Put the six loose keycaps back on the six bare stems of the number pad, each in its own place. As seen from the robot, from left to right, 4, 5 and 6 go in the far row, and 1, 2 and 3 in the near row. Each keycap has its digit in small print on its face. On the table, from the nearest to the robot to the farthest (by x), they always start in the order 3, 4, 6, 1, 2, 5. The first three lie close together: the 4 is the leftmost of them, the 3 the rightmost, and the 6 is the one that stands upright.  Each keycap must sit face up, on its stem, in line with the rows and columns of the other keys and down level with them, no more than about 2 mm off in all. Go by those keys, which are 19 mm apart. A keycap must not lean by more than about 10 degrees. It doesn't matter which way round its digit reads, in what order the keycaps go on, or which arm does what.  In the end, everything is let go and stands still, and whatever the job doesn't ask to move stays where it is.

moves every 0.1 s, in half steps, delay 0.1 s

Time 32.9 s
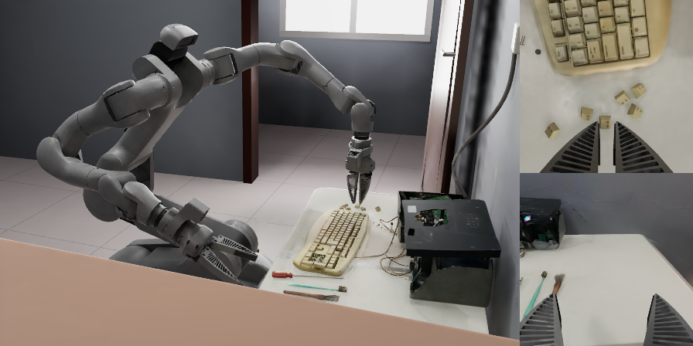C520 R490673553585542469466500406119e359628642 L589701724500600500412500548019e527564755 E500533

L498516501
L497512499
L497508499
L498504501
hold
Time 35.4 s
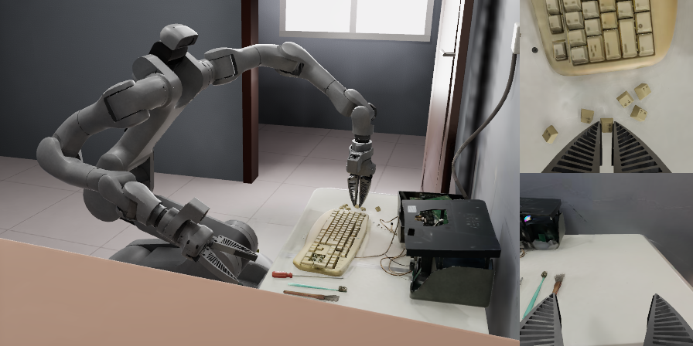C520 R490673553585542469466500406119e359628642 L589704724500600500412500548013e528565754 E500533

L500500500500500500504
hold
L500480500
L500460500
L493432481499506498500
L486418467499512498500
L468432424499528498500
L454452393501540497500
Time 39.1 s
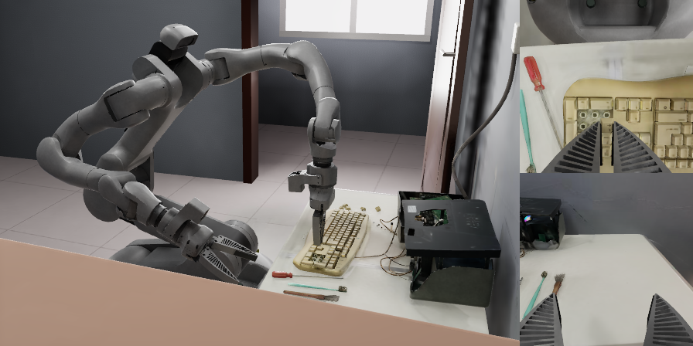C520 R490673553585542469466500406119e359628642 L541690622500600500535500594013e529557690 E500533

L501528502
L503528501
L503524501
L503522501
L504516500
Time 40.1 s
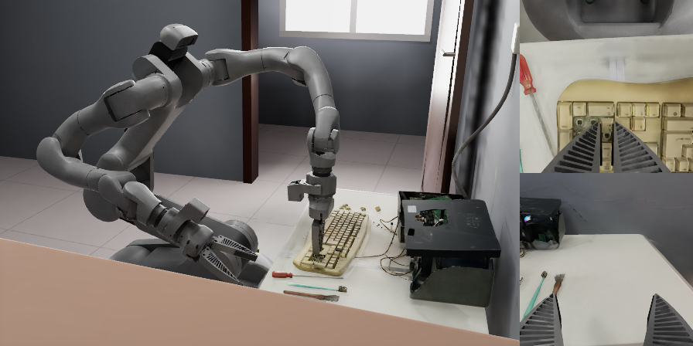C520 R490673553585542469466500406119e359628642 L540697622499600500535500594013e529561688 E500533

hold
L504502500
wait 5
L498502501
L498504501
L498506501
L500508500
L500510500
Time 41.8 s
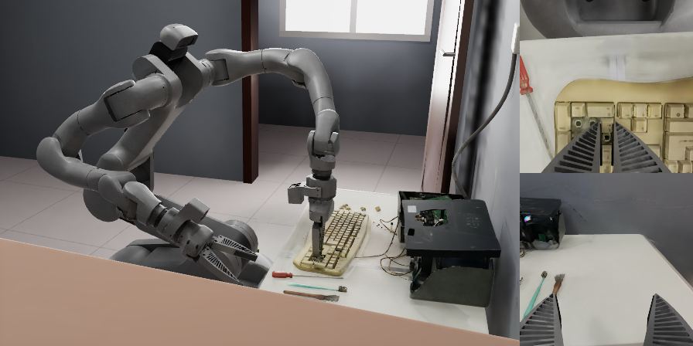C520 R490673553585542469466500406119e359628642 L541699622500600500535500594013e529563688 E500533

L500500500500500500506
hold
hold
hold
hold
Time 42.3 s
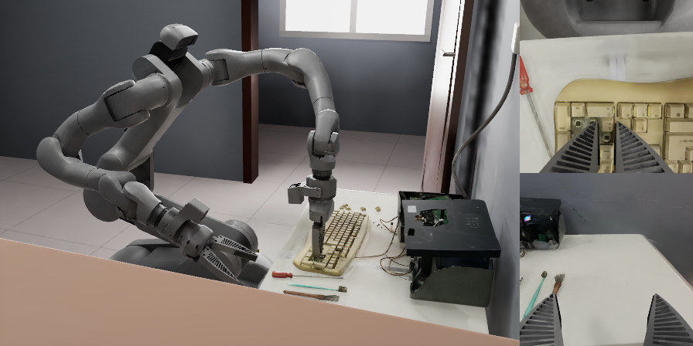C520 R490673553585542469466500406119e359628642 L541699622500600500535500594020e529562688 E500533

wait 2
L500496500
L500490500
L499472503
L499456503
L511446530498504501500
L522444560498508501500
L538458597499514498500
L548474619499518498500
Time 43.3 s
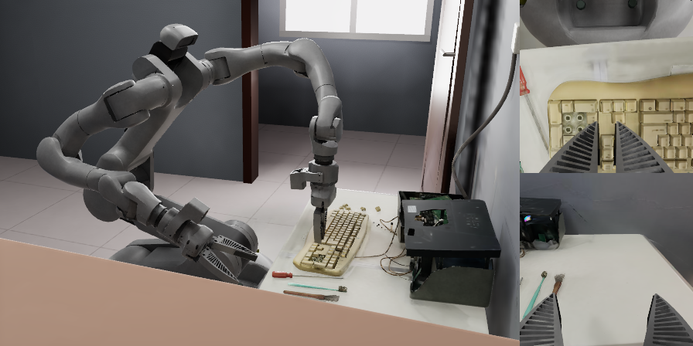C520 R490673553585542469466500406119e359628642 L544690630500600500539500592020e531555697 E500533

L548484631500522500500
L548488631498524501500
L547492632499526503500
L545492635499526503500e502508610
L545494635501528502500e496516610
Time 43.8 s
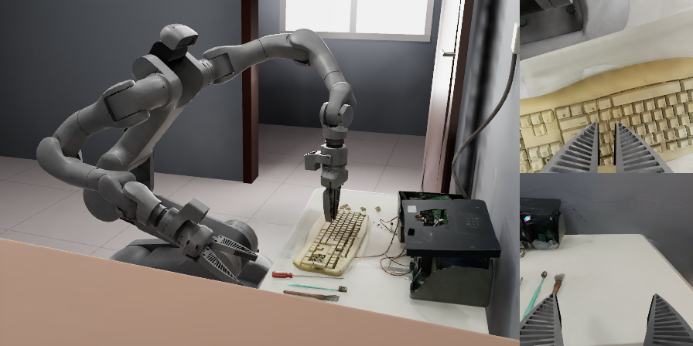C520 R490673553585542469466500406119e359628642 L557687663501600500558499581020e533551720 E500533

L539498635499528503500
L538502637499526503500
L539500639499524503500
L533502635501522504500
L529504630501518504500e472508568
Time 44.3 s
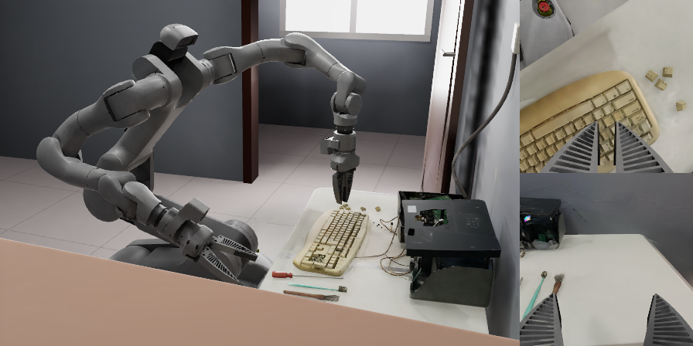C520 R490673553585542469466500406119e359628642 L570686696502600500577499563020e530555744 E500533

L524512612500514504500e474498550
L531506591498512501500
L527514562497508499500
L522524547
L513530525
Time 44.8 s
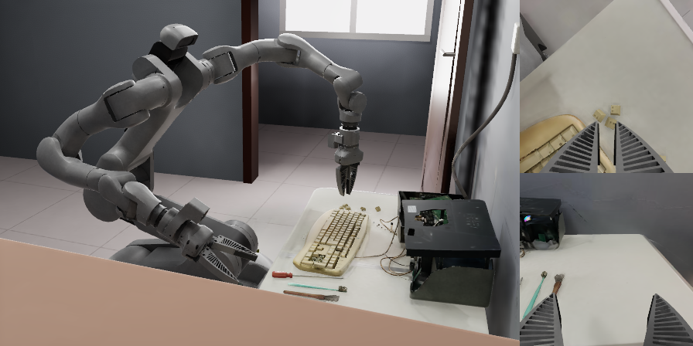C520 R490673553585542469466500406119e359628642 L576691721500600501584500554020e525557755 E500533

L508530510e505502492
L501526502e508498486
L510510492
L508502493
hold
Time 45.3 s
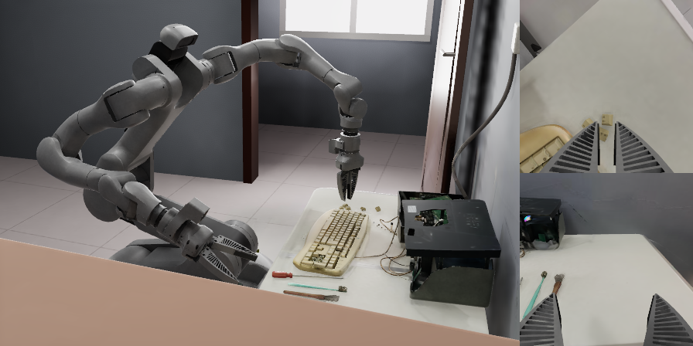C520 R490673553585542469466500406119e359628642 L578697724500600500584500554020e526558754 E500533

hold
hold
L496514501498502501480
L492528507498502501480
L494526507
L497520503
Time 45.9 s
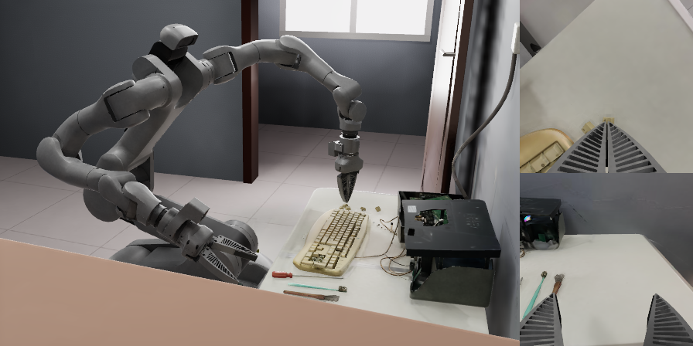C520 R490673553585542469466500406119e359628642 L577700724500600500584501554000e526559754 E500533

L501510502
hold
L502502499
L506502498
L508502499
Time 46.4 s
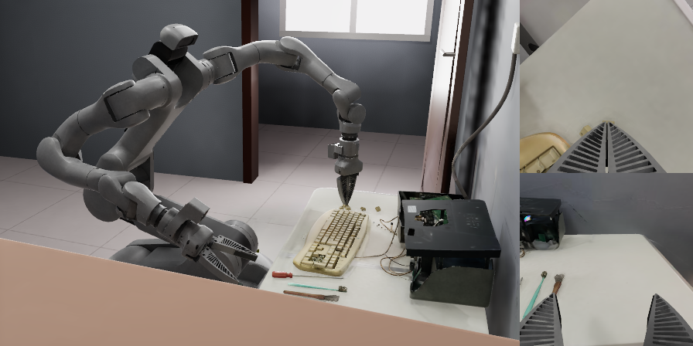C520 R490673553585542469466500406119e359628642 L577702724500600500584500554000e527560754 E500533

L509502497
L511502496e506492483
L511502496e506492483
L511492496
L508488497
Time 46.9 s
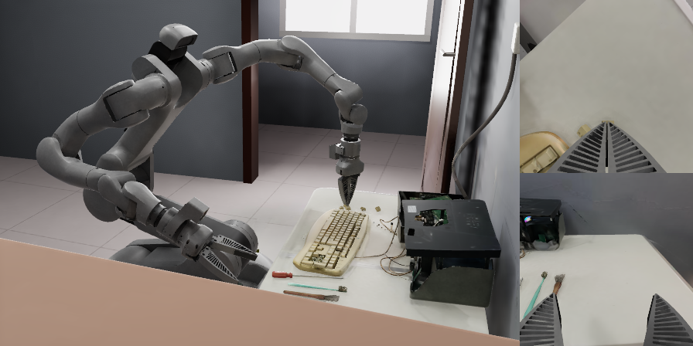C520 R490673553585542469466500406119e359628642 L578702724499600500584501554000e528559751 E500533

L506490498
L502494499
hold
hold
L497498503502500499522
L491498505502500499522
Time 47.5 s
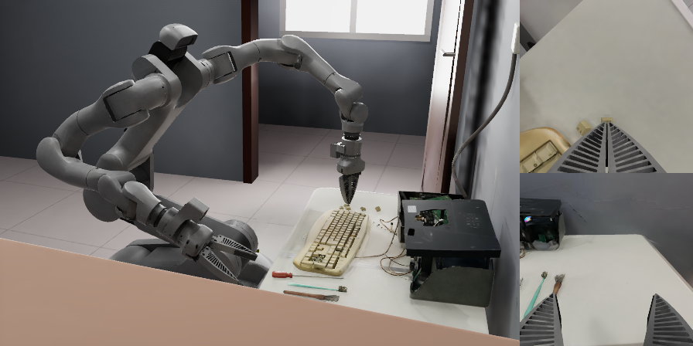C520 R490673553585542469466500406119e359628642 L579701724500600500584500554002e527559751 E500533

L492506503500500500518
L496514500
L499514498
L499512498
L501506497
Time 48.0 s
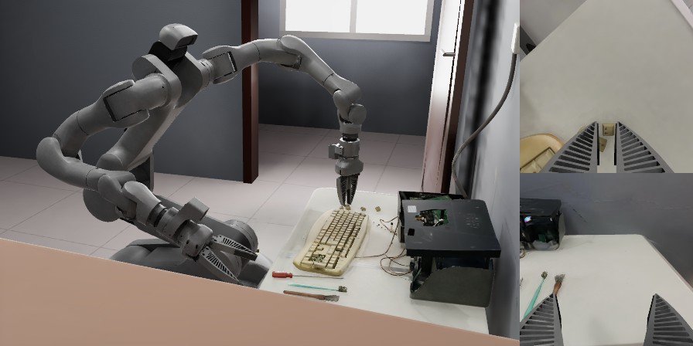C520 R490673553585542469466500406119e359628642 L578703725500600500585500553021e527559752 E500533

L501504497
L501502497
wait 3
L501502497500500500494
L501502497500500500494
L500502500500500500489
L500500500500500500493
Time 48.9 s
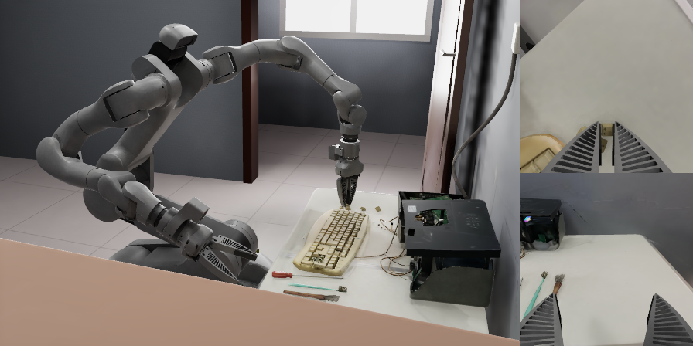C520 R490673553585542469466500406119e359628642 L578703724500600500584500554014e527560752 E500533

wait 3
L500502500500500500504
hold
L500482500
L500462500
L494438485500498500500
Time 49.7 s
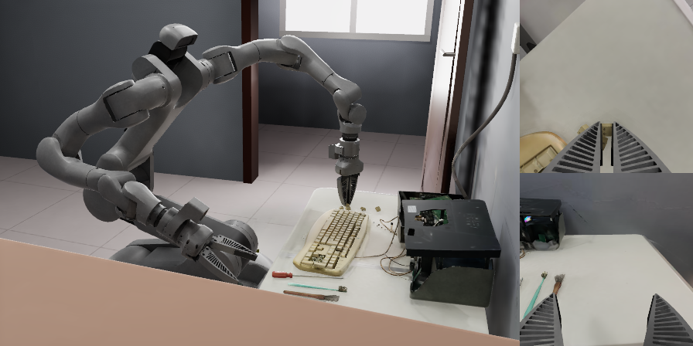C520 R490673553585542469466500406119e359628642 L578701724500600500584500554012e527558752 E500533

L491424469500494500500
L479436425500488500500
L467456393502484499500e516472451
L452486381503480503500e529480428
L458494375504478500500
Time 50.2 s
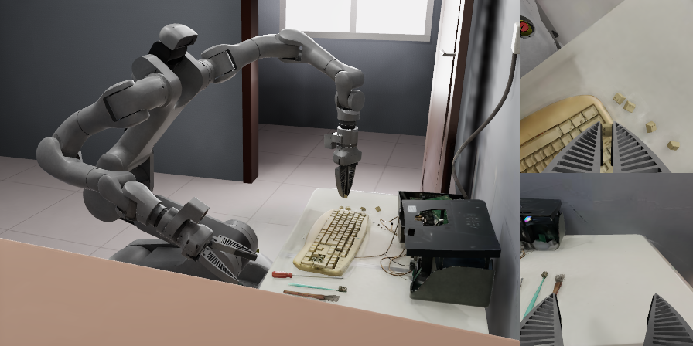C520 R490673553585542469466500406119e359628642 L572687707500600498578501562012e527552748 E500533

L461500365504474499500
L458504362502472499500
L461506365502470499500
L462506367503472497500
L462506369503474497500
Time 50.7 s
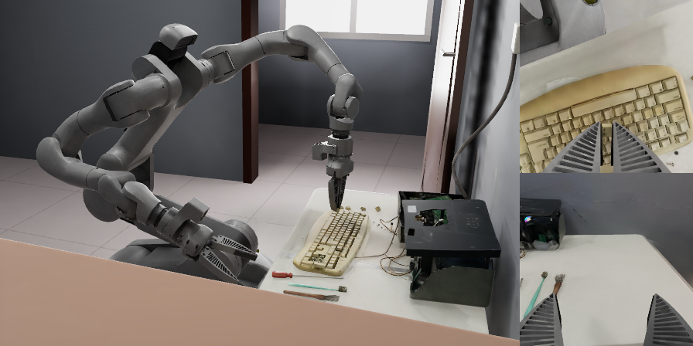C520 R490673553585542469466500406119e359628642 L560686673499600499560502580012e531548727 E500533

L456506369502474499500
L459508370502476499500e503522416
L461508376502478499500e502530418
L459514394503482501500
L465512404502488499500
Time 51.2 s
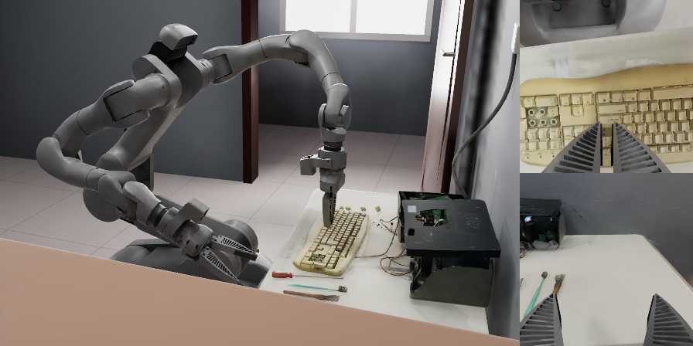C520 R490673553585542469466500406119e359628642 L550685641500600499540501591012e531551706 E500533

L472512419500492500500
L476512430
L481512447
L483512459
L492514477
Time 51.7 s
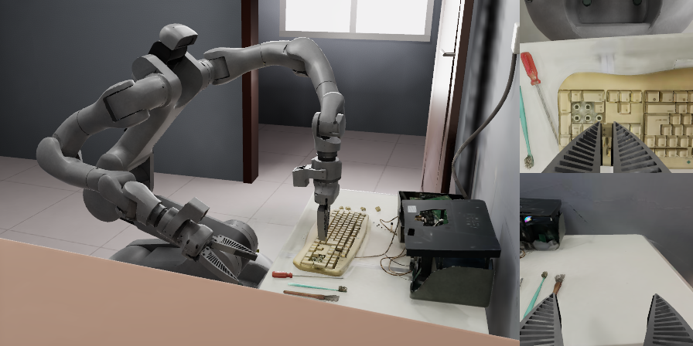C520 R490673553585542469466500406119e359628642 L544687624500600499536501593012e529555692 E500533

L496516489
L499510496
L499506498e497498491
L501504497e495496491
L503500497
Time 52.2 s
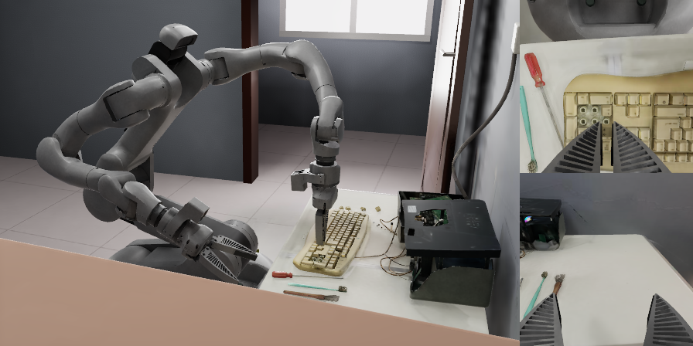C520 R490673553585542469466500406119e359628642 L543689622499600500536500593012e528556689 E500533

hold
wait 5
L500514500
L500524500
L501532502
L501532502
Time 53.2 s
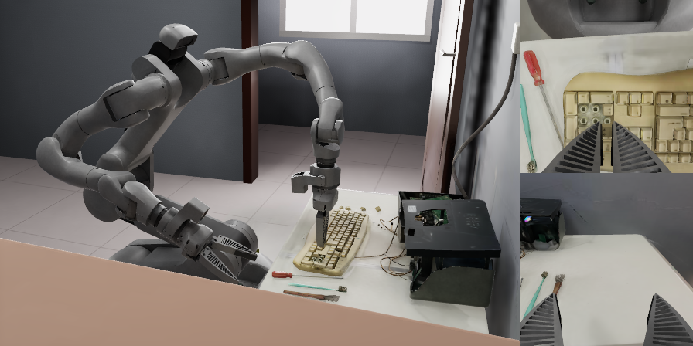C520 R490673553585542469466500406119e359628642 L543691621500600499536501593012e527557688 E500533

L500528500
L500524500
L501518502
L501516502
L501510502
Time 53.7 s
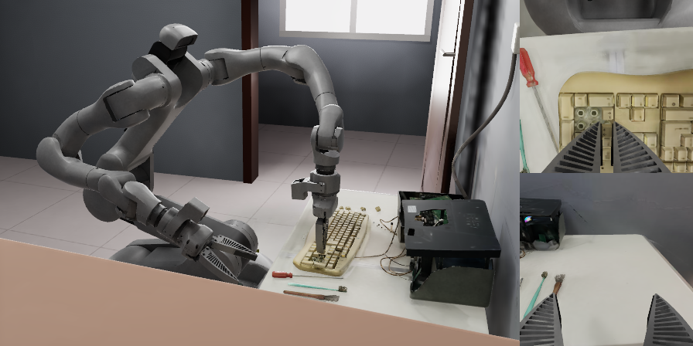C520 R490673553585542469466500406119e359628642 L543696621500600499536501593012e528560687 E500533

L501508502
L501506502
L501506502
L501504502
L501504502
L500504500
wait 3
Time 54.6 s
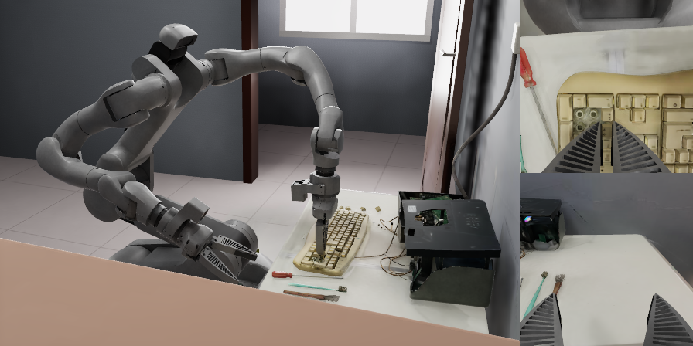C520 R490673553585542469466500406119e359628642 L543697621500600500536501593012e528561686 E500533

hold
hold
L500502500
L500506500
L500508500
L500510500
L500510500
L498506501
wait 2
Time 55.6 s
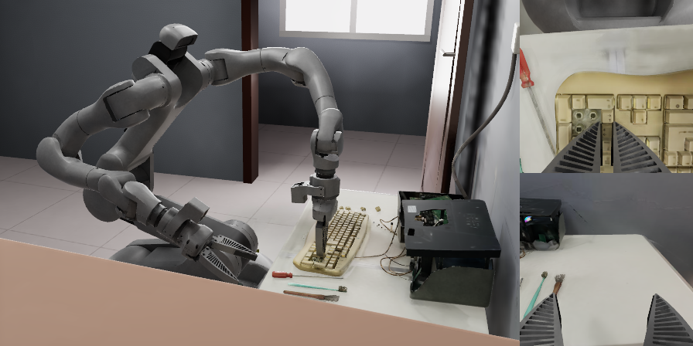C520 R490673553585542469466500406119e359628642 L543698621500600500536501593012e528562686 E500533

hold
L500502500500500500514
L500502500500500500506
hold
hold
hold
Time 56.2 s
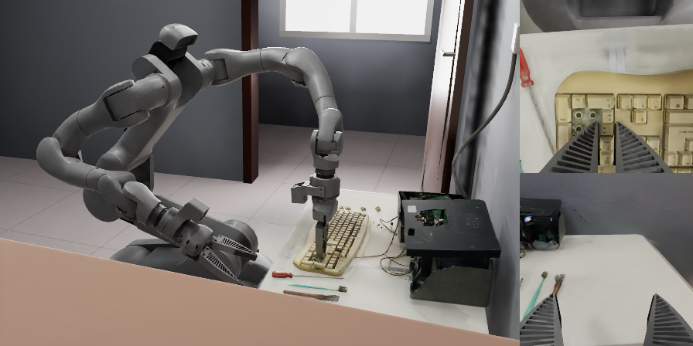C520 R490673553585542469466500406119e359628642 L543698621500600500536501593019e528561686 E500533

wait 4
L500496500
L500492500
L503472501
L501454504
L516446537500496500500
L528448571500492500500
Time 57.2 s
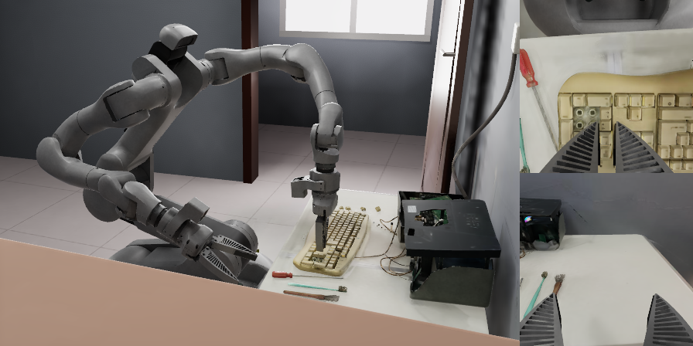C520 R490673553585542469466500406119e359628642 L543693623500600500536500593019e528558690 E500533

L546464609500484500500
L553478627500480500500
L559488638497476499500
L559490636497474499500e510490633
L557490637497472499500e504500633
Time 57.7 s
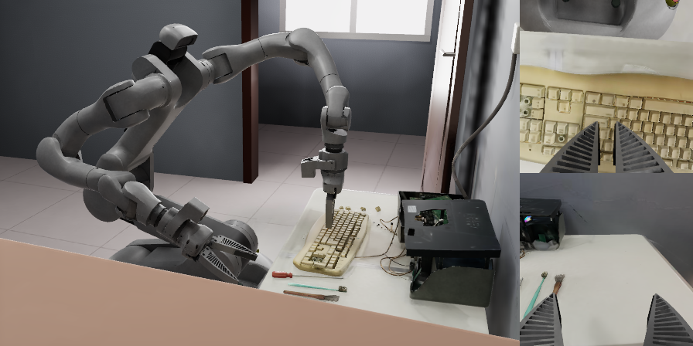C520 R490673553585542469466500406119e359628642 L554688652500600501523499597019e532549712 E500533

L556496639498470501500
L556496641498470501500
L556494639498472501500
L554494636497474499500
L557494632499474498500
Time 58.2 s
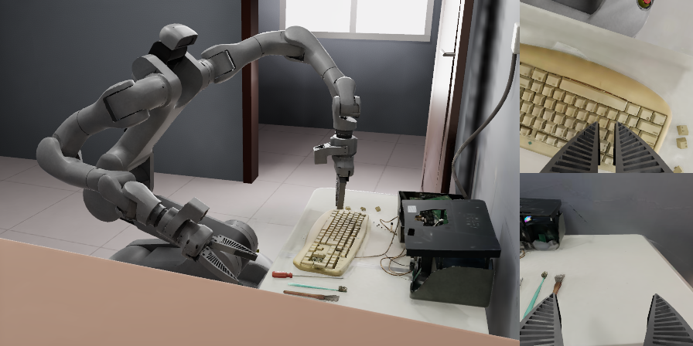C520 R490673553585542469466500406119e359628642 L567688687500600500499500600019e529550740 E500533

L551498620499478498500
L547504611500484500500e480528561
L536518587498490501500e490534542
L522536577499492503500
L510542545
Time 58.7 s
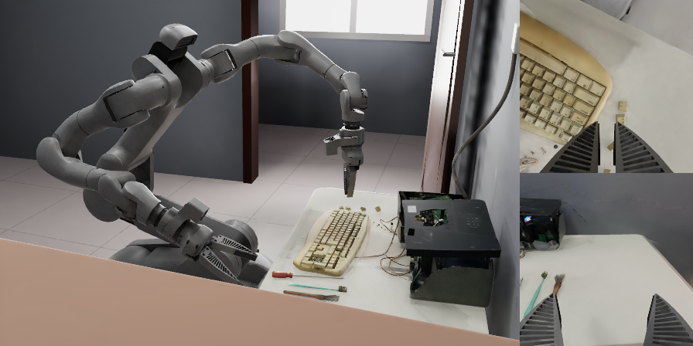C520 R490673553585542469466500406119e359628642 L578689714501600500486500599019e525555754 E500533

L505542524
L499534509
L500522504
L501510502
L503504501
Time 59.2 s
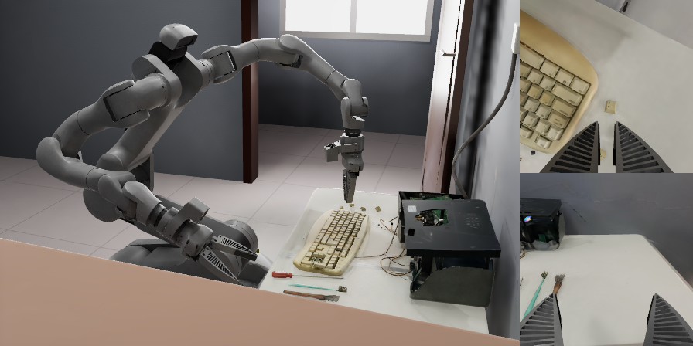C520 R490673553585542469466500406119e359628642 L579696718500600499485501599019e526559754 E500533

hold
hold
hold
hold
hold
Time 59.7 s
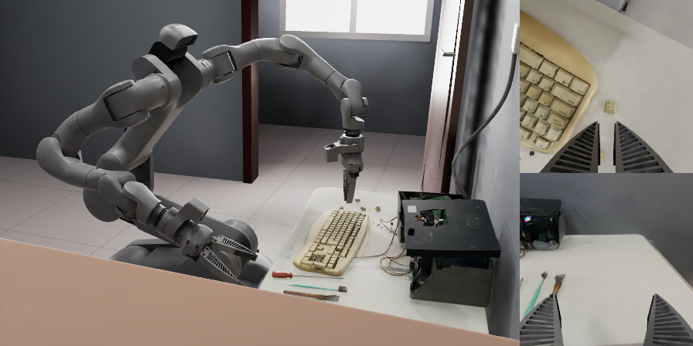C520 R490673553585542469466500406119e359628642 L579697718500600500485500599019e526559754 E500533

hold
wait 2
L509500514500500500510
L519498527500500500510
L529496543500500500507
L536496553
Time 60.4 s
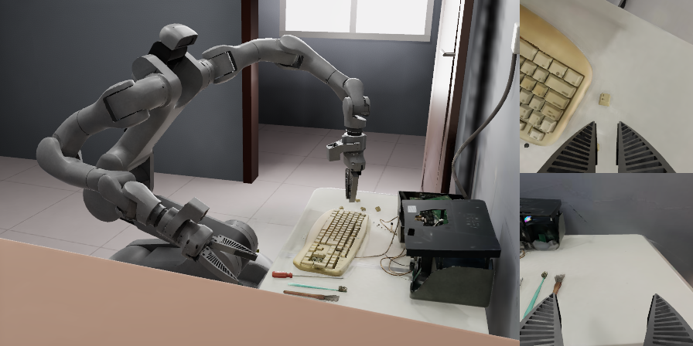C520 R490673553585542469466500406119e359628642 L582696722500600499484501599026e527559753 E500533

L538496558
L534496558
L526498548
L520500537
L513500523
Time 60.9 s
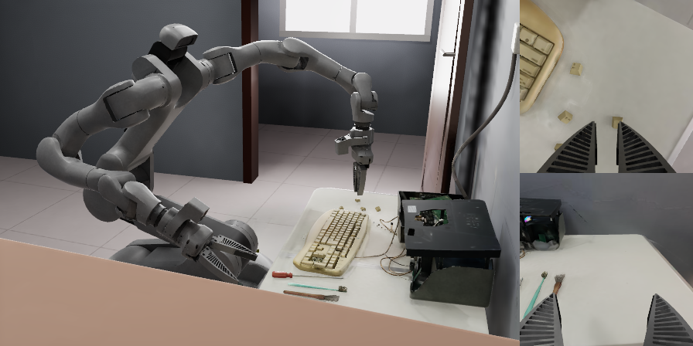C520 R490673553585542469466500406119e359628642 L591695734501600499484501599027e529562750 E500533

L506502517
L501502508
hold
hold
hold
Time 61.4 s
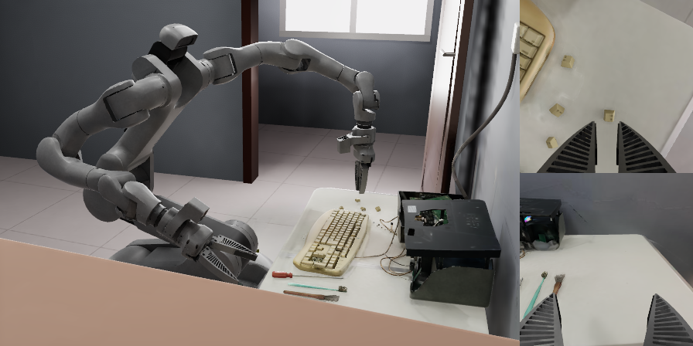C520 R490673553585542469466500406119e359628642 L593695737500600500484501599027e530563748 E500533

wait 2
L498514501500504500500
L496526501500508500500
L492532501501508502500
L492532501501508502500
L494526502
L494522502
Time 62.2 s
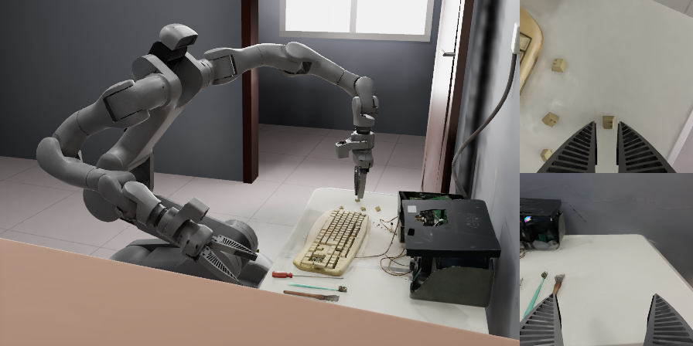C520 R490673553585542469466500406119e359628642 L592700737500600500490500600027e531565747 E500533

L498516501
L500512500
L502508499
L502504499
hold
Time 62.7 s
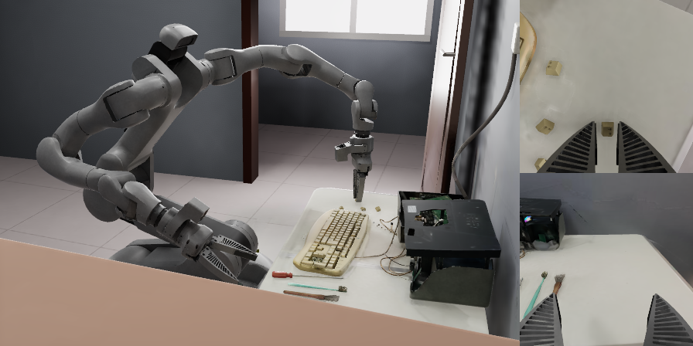C520 R490673553585542469466500406119e359628642 L591703737500600500491500600027e532567746 E500533

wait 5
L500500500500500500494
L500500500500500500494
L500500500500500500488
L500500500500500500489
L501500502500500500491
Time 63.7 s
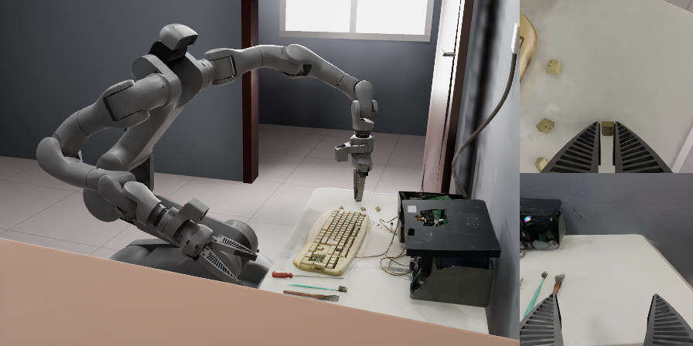C520 R490673553585542469466500406119e359628642 L591703737500600500491500600015e532567746 E500533

L501500502500500500495
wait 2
L500502500500500500504
hold
L499482498
L499462498
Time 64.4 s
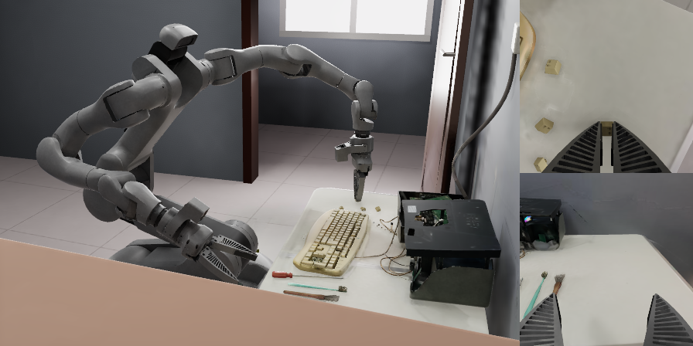C520 R490673553585542469466500406119e359628642 L591703738500600500491500600012e531566747 E500533

L493438481
L485426465500504500500
L473436420498508501500
L461452389497510499500
L451476373499512498500
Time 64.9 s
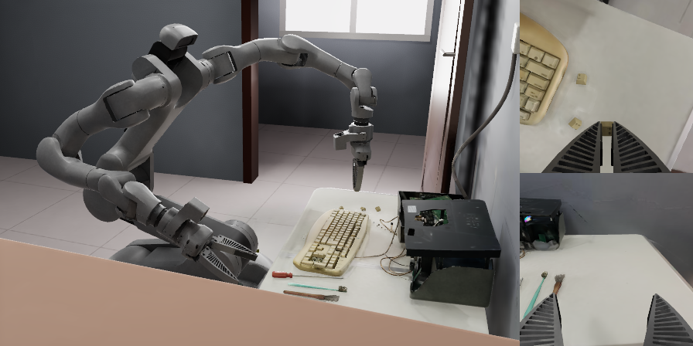C520 R490673553585542469466500406119e359628642 L587689727500600500494500600012e528558750 E500533

L449490367500512500500
L447498366500514500500e514498474
L447500366500518500500e517502466
L434510373501518504500
L436510372501518504500
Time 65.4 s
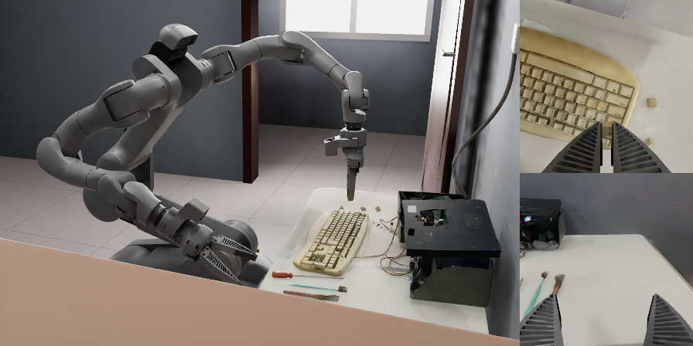C520 R490673553585542469466500406119e359628642 L575686695501600499506501600012e529554745 E500533

L439508369501518502500
L439508369503518501500
L437508370503518501500
L437510370503518501500
L437510370501518502500
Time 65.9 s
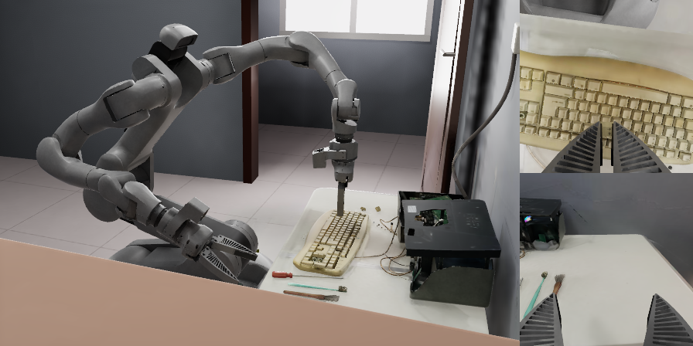C520 R490673553585542469466500406119e359628642 L562686662501600499521501598012e533553725 E500533

L440508371501516502500
L442508376503514501500
L443510380503512501500
L448512393503510501500
L453512407501508502500
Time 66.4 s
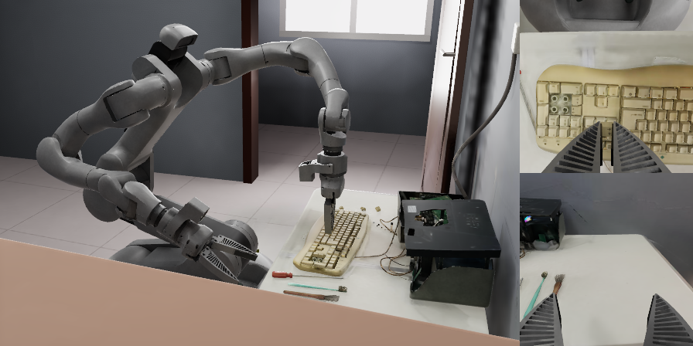C520 R490673553585542469466500406119e359628642 L549686630501600499532500595012e532556701 E500533

L461510423
L464512437501504502500e472512429
L472514453e472506440
L482508462
L490508478
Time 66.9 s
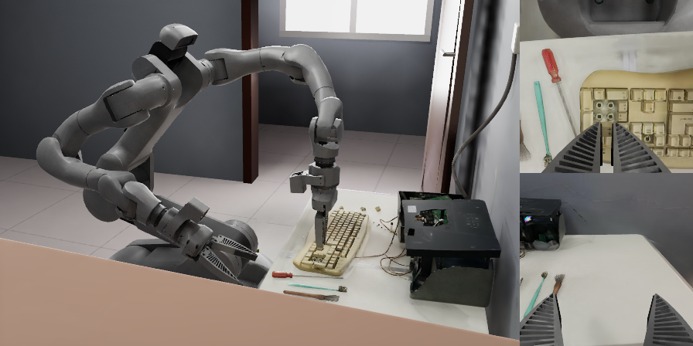C520 R490673553585542469466500406119e359628642 L542688614500600499535501594012e526559685 E500533

L490514491
L491512499
L494508500e494498489
L496506500e494498489
hold
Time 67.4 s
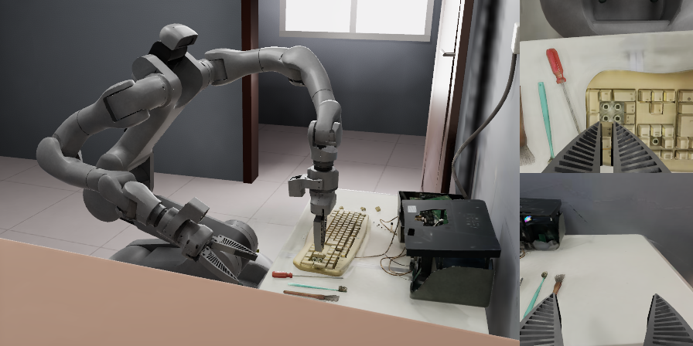C520 R490673553585542469466500406119e359628642 L541689612500600500536500593012e525560682 E500533

hold
hold
hold
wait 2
L500512500
L500522500
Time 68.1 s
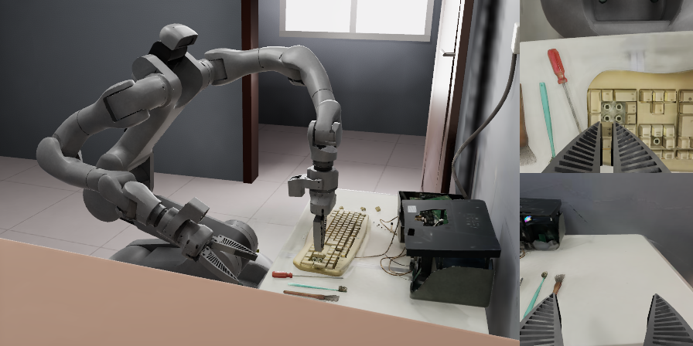C520 R490673553585542469466500406119e359628642 L541689612500600499536501593012e524560681 E500533

L499530503
L499532503
L501528502
L501522502e493508488
L501518502e493504488
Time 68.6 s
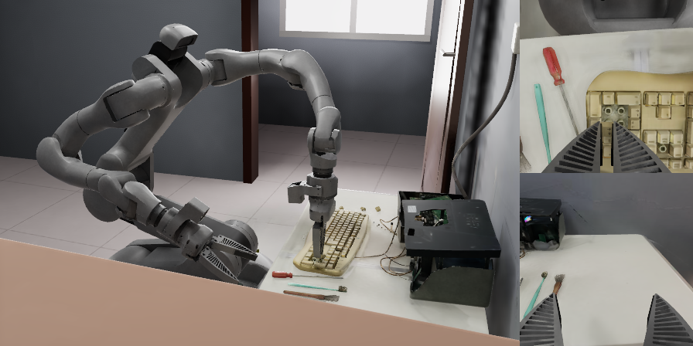C520 R490673553585542469466500406119e359628642 L540695612500600499536501593012e524563680 E500533

L501510497
L502504499
L503504501
L501504502
L501504502
L501504502
L501504502
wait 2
L501504502
L501506502
L500508500
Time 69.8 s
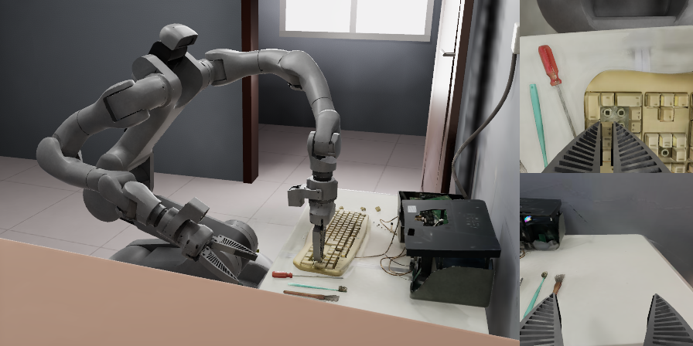C520 R490673553585542469466500406119e359628642 L540697612500600499536501593012e523563678 E500533

L500508500
L502508499
L502506499
hold
hold
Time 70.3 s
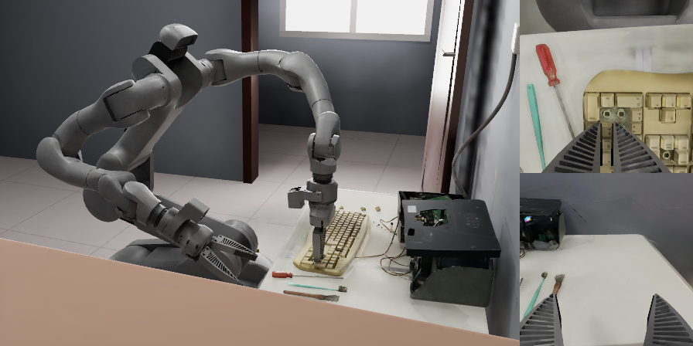C520 R490673553585542469466500406119e359628642 L540698612500600499536501593012e523564678 E500533

hold
L500500500500500500514
hold
hold
L499500498500500500495
